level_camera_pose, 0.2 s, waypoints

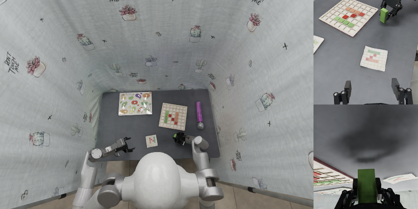R 136 1246 227, -56 77 29, -47 0 -88, 28. L -195 1126 157, 73 58 36, 45 0 -89, 71. Camera 1294, -1 93 37, 100 1 0
R534811307444577529453500412028 L451782289573558536545500411071

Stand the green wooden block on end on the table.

R534812307444577530453500412000 L451782289572558536545500411071
